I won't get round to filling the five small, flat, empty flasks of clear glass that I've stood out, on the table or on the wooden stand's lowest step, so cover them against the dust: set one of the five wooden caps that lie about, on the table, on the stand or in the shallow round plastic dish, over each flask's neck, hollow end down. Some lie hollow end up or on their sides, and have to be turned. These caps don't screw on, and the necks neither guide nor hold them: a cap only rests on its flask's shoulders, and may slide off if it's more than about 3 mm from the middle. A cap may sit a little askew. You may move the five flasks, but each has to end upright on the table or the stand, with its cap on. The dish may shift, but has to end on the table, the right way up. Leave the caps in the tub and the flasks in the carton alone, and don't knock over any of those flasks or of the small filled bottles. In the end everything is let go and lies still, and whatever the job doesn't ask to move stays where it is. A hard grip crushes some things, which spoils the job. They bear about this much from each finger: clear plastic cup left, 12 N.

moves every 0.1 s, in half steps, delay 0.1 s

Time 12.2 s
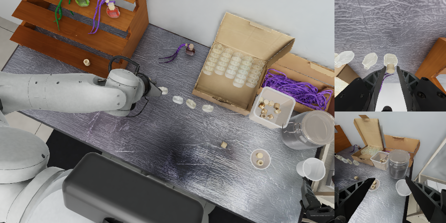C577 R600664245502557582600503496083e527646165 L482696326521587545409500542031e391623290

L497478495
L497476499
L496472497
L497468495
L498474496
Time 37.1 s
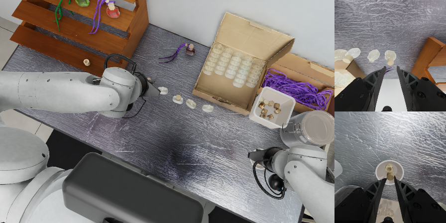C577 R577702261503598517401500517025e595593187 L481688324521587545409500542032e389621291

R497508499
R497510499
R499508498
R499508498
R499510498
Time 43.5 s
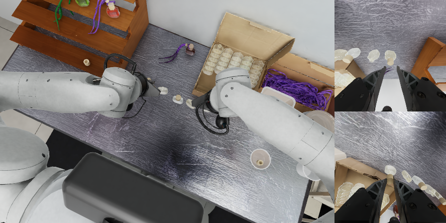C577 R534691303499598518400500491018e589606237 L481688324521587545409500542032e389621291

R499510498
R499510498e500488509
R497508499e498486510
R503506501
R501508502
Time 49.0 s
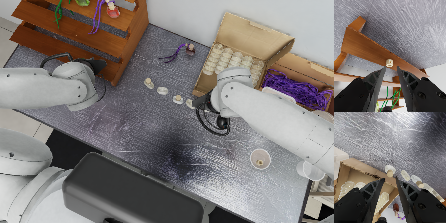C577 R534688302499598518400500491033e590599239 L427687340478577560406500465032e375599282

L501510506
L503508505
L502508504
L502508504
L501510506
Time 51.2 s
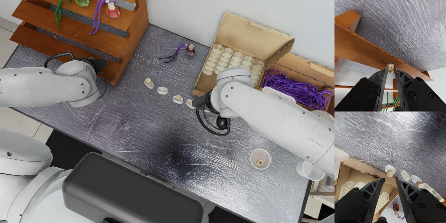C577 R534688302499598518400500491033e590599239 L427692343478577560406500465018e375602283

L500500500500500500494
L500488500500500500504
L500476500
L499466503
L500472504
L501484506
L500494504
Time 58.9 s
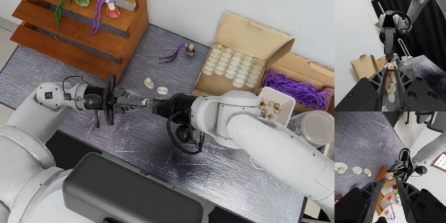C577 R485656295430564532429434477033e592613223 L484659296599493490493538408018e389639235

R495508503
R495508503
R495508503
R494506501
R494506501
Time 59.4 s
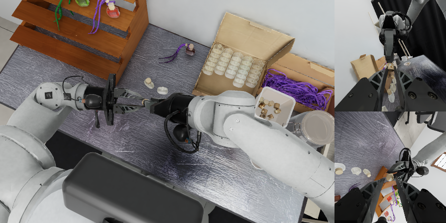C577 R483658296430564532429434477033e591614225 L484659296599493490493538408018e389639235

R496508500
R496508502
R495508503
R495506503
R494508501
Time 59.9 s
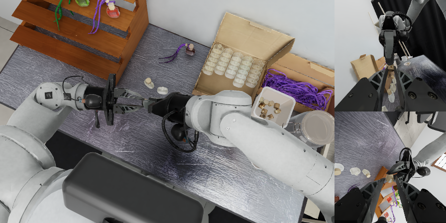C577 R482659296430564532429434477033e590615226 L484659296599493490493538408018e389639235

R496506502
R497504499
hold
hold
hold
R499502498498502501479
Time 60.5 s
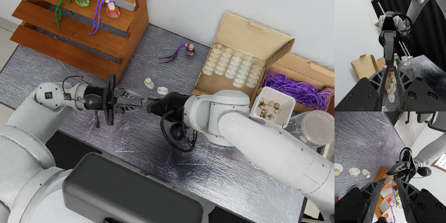C577 R482659297430564532428434477033e590615226 L484659296599493490493538408018e389639235

R500502500498500501479
R499500498500500500487
R499500498500500500494
R499500498500500500494
R499500498500500500494
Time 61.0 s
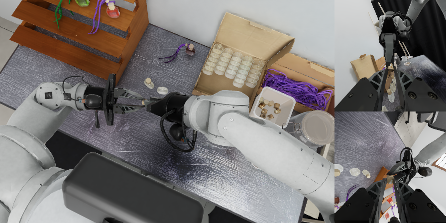C577 R482660297431564532428434478018e590616226 L484659296599494490493538408018e389639235

R500500500500500500504
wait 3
L500500500500500500530
L500500500500500500530
L500500500500500500520
hold
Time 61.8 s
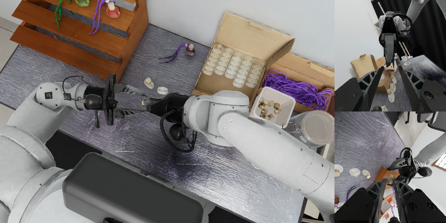C577 R481660297431564532428434478018e590615227 L484659296599494490493538408044e389639235

hold
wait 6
R505510502496500497500e499498507
R515542508489500485500e493494528
R534580517479500468500e485486558
R557602522472498454500e475476580
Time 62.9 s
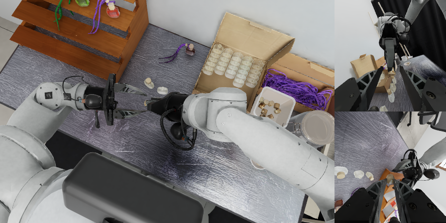C577 R485668297438574526422440483018e588613233 L484659296599494490493538408046e389639235

R583606527469498444500e470462591
R605596531470498437500e462452593
R620574535476498434500e457444588
R621544537482498438500e459444574
R606520534489498448500e465452554
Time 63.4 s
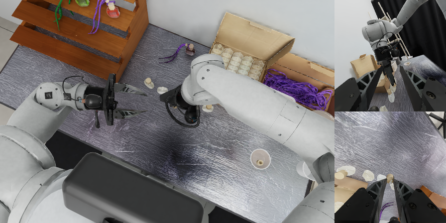C577 R510690303486599502401486491018e580604252 L484659296599494490493538408046e389639235

R570506527494498468500e478468532
R530500512499500487500e491486513
R509500505
hold
hold
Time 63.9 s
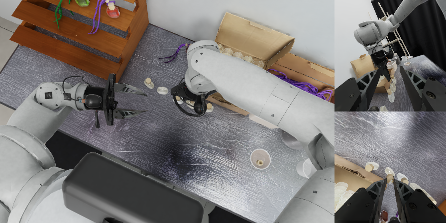C577 R519690307500600500400500491018e576599258 L484659296599494490493538408046e389639235

hold
R503506501
R501510502
R500512500
R498512501
R498510501
R497510499
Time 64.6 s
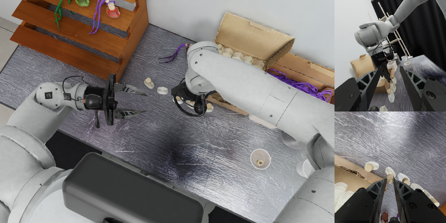C577 R519692307500600500400500491018e575600258 L484659296599494490493538408046e389639235

R499510498e496494506
R499510498e494492507
R504506503
R501506502
R498508501
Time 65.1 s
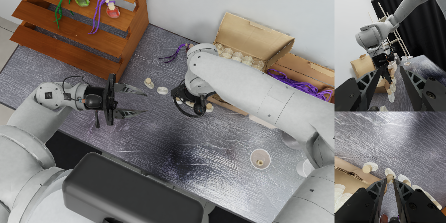C577 R519694307500600500400500491018e575600259 L484659296599494490493538408046e389639235

R498508501
R500508500
R500508500
R499510498
R499510498
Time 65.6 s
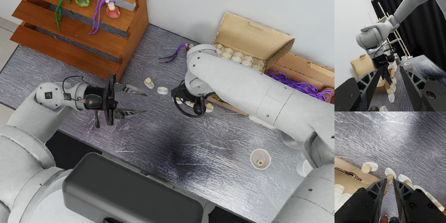C577 R519696307500600501400500491018e574600259 L484659296599494490493538408046e389639235

R499508498e496492506
R497504499e496490506
hold
hold
hold
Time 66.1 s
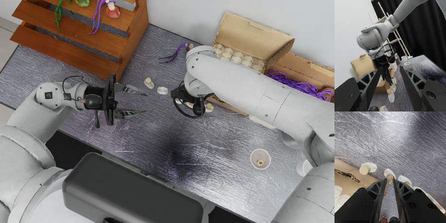C577 R519697307500600500400500491018e574600260 L484659296599494490493538408046e389639235

R501500502500500500515
R500500500500500500515
R500500500500500500511
hold
hold
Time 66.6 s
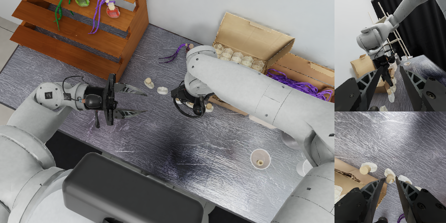C577 R519697307500600500400500491032e574599260 L484659296599494490493538408046e389639235

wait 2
R500488500
R500476500
R500470500
R501468502
R501480502
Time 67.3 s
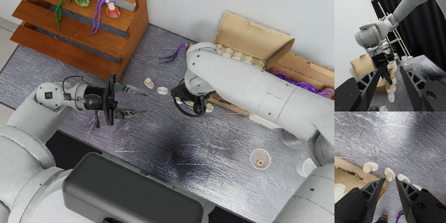C577 R519692307500600500400500491033e575597260 L484659296599494490493538408046e389639235

R501492502
hold
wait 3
R510500493501498497500e505494496
R540500473502498490500e519478484
R574500446505498482500e538458467
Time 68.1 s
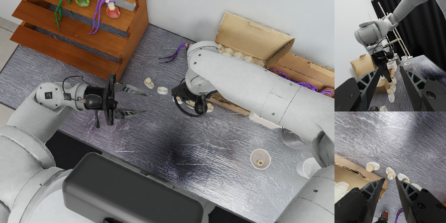C577 R521691306502600501400502490033e576594258 L484659296599494490493538408046e389639235

R594498417506498480500e547444449
R592492393503498483500e552438436
R577488380500498487500e549440429
R554486384500500491500e539450431
R531486402501502497500e529462440
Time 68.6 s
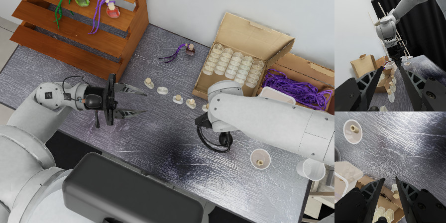C577 R542689280516599505402517490033e587582244 L484659296599494490493538408046e389639235

R514490436e517476461
R503496472e506490484
R499498494
R500500500
hold
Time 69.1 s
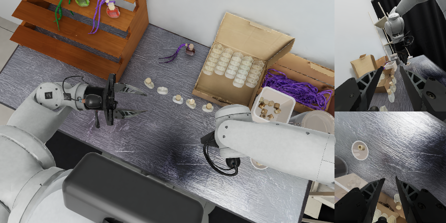C577 R544687272516599505402517491033e591577236 L484659296599494490493538408046e389639235

hold
R508502503e502498495
R526506508504500503500e509494481
R550512512506502504500e516490459
R572518508504502505500e520488442
R587522497503502507500e522490428
R596524479502502508500e521492417
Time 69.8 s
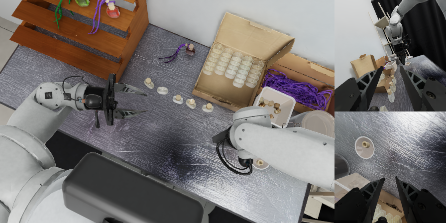C577 R554690274512599509401513490033e594576228 L484659296599494490493538408046e389639235

R593526459495502509500e517496413
R583528442491502509500e512504417
R570528432491504509500e508508423
R551526430489504510500e504510432
R535522442490502507500e501510449
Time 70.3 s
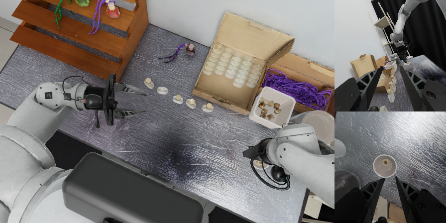C577 R573697261503600504401503490033e597576209 L484659296599494490493538408046e389639235

R521514464494502505500e499506470
R510506484e499502487
R505500497
hold
hold
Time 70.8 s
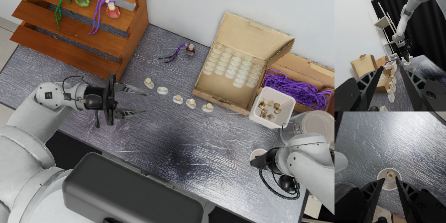C577 R576699255500600500400500490033e597577203 L484659296599494490493538408046e389639235

hold
R502506499500500500492
R502510499500500500492
R499512498500500500495
R500510500e500490524
R500508500e499486527
R504508498
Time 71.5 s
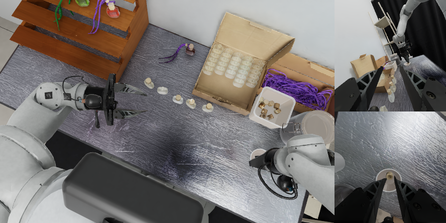C577 R576701255500600500400500491025e597577205 L484659296599494490493538408046e389639235

R502508499
R499510498
R500508500
R500508500
R501508502
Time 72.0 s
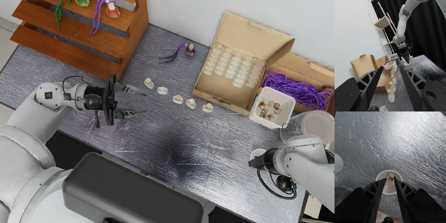C577 R576703255500600500400500491025e597577208 L484659296599494490493538408046e389639235

R501506502
R500506500
R498508501
R500510500
R500508500
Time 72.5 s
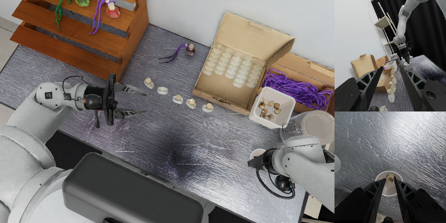C577 R576705255500600500400500491025e597577209 L484659296599494490493538408046e389639235

R500506500
hold
hold
hold
hold
R501500502500500500486
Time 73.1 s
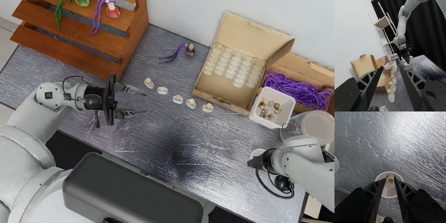C577 R576706255500600500400500491025e597578210 L484659296599494490493538408046e389639235

R500500500500500500486
R500500500500500500492
R500500500500500500494
R500500500500500500494
R500500500500500500494
R500488500500500500504
R500476500
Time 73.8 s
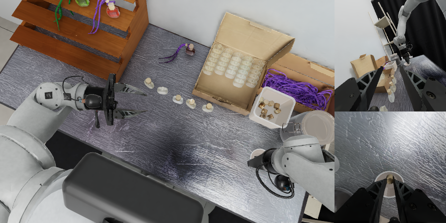C577 R577705255500600500400500491018e597577210 L484659296599494490493538408046e389639235

R498470501
R498480501
R498480501
R499474498e497480493
R501468502e495474494
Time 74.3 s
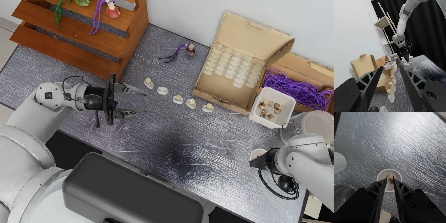C577 R576700255500600500400500491018e597575206 L484659296599494490493538408046e389639235

R501478502
R500492500
hold
hold
hold
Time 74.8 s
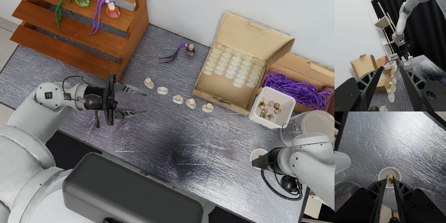C577 R577696255500600500400500491018e597573205 L484659296599494490493538408046e389639235

hold
R488502499497502504500e500502504
R461510492494506516500e502510508
R425516486490510531500e504520514
R390516483486516546500e505530515
R363508484485520558500e507540519
R345494493483526568500e506548517
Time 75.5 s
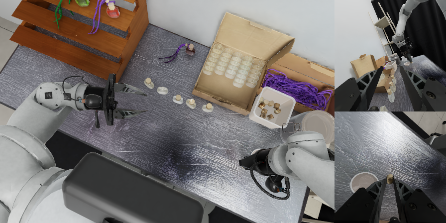C577 R553698252466594493406467503018e597579208 L484659296599494490493538408046e389639235

R338472507484532574500e505556515
R344450524483538578500e503560512
R361432543484542580500e501562506
R391420560488546578500e498562501
R424416573490548573500e496560495
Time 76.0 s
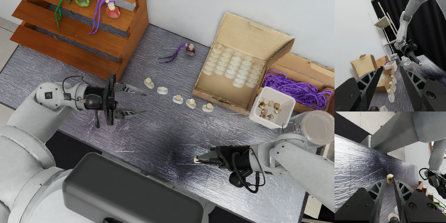C577 R515682261412547506459417536018e598592210 L484659296599494490493538408046e389639235

R459422578491548566500e494556492
R489432576494544558500e493548490
R509448566495538546500e492540488
R516466550495530533500e495528489
R513482529498518519500e497516493
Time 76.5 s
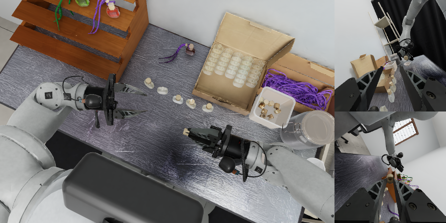C577 R511666278407505537514412545018e597602208 L484659296599494490493538408046e389639235

R507496510499508507500e498506496
R504500505
hold
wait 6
L505500497495502498500e502502504
L523502494477504493500e506508513
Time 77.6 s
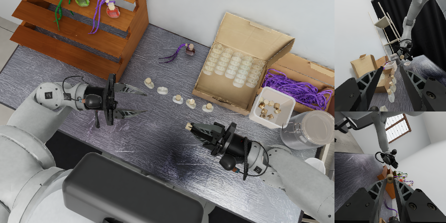C577 R512664280409500542521413545018e596604208 L485659296599493490493537407046e389640236

L546506485456510490500e512516525
L562512476439516488500e517522536
L570516465430524491500e520524544
L572520456426528493500e521522550
L566520452430530497500e521520550
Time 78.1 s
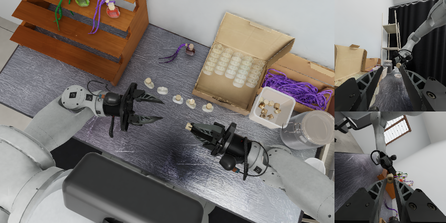C577 R512664280409500542521413545018e596604208 L498662290596478485482489402046e392643242

L554522451439530502500e518516544
L539518460453526502500e515512537
L521512475472518502500e511506524
L508506489489508501500e505502511
hold
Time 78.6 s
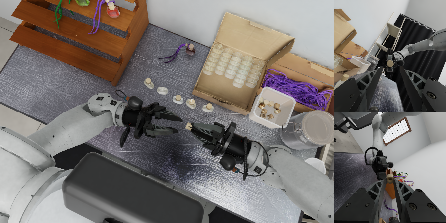C577 R512664280409500542521413545018e596604208 L508666281592470476464450421046e396646250

hold
hold
hold
L504498500500500500486
L510496498500500500486
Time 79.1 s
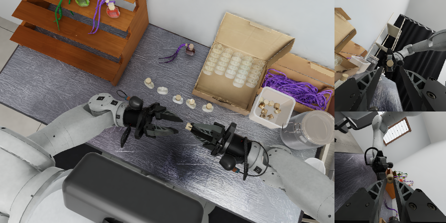C577 R512664280409500542521413545018e596604208 L508666281592470476464450421044e396647251

L513494499500500500491
L514494496
L512494497
L512496497
L513496499
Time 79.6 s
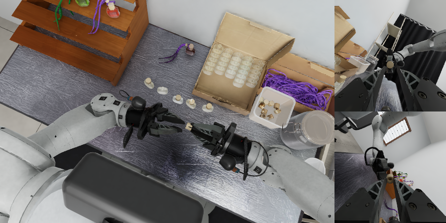C577 R512664280409500542521413545018e596604208 L510665280592470476464450422033e397647251

L512494497
L512494497
L512496497
L512496497
L510496498
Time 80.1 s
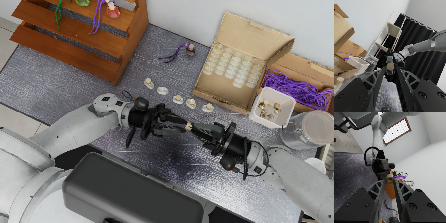C577 R512664280409500542521413545018e596604208 L513664280592470476464450422033e398648251

L510496498
L512496497
L512496497
L505496497
L504498498
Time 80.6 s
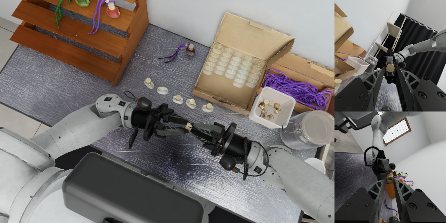C577 R512664280409500542521413545018e596604208 L515664279592470476464450422033e399648251

hold
hold
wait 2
L500500500500498500478
L500500500500498500478
L500500500500500500488
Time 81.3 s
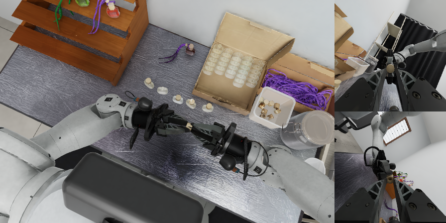C577 R512664280409500542521413545018e596604208 L515664279593470476464450421021e399648251

L500498500500500500494
L500498500500500500494
L500500500500500500494
L500500500500500500504
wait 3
R500500500500500500530
R500500500500500500530
R500500500500500500520
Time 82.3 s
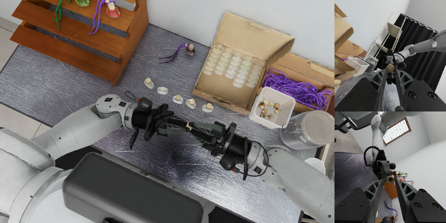C577 R512664280409500542521413545044e596604208 L515664279593470476464450421017e399648251

hold
hold
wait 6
L496498506509510505500e497496526
L485492525524530518500e491484579
L471484551536542530500e485468619
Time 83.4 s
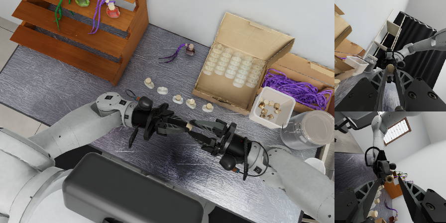C577 R512664280409500542521413545047e596604208 L514664279592474470461451422017e398648253

L470480558533532524500e486466603
L485486534518514511500e493480552
L495498509506504504500
hold
hold
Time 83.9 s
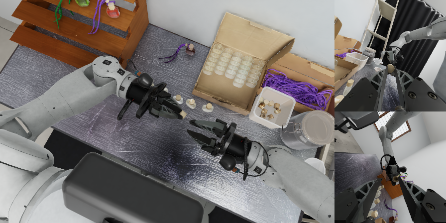C577 R512664280409500542521413545047e596604208 L510661287587493451453458422017e397643270

hold
L500504496504504503500e501498506
L504518489510512513500e503494521
L506536484523520525500e504486542
L501552488537524536500e505474557
L490568507546526547500e505466568
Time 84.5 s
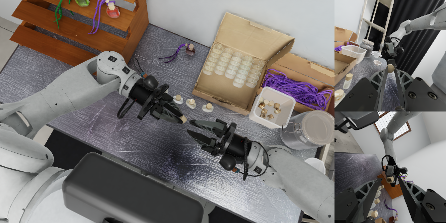C577 R512664280409500542521413545047e596604208 L511670284579516441450461422017e397640277

L475578532555524552500e506456574
L461576564562518553500e504448575
L447568595565512554500e502442570
L440550618566506551500e500440562
L441528629562500544500e497442550
